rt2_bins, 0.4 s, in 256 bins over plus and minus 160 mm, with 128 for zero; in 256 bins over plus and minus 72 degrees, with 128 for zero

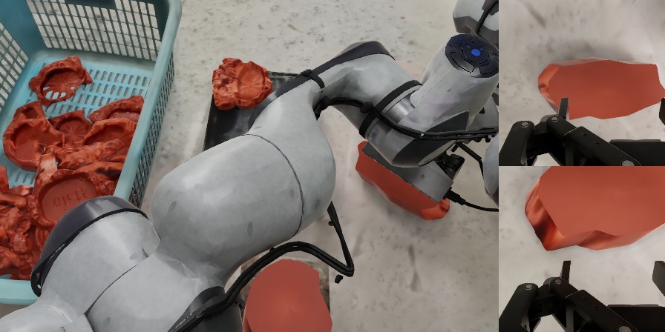R 578 -423 66, -38 40 -83, 70 72 2, 80. L 475 -319 152, 8 -7 -99, 69 72 0, 87. Camera 77 -4 954, 46 -3 -89, -7 -100 0

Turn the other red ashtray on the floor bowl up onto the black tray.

0 128 128 128 128 128 128 25 128 128 128 128 128 128 3
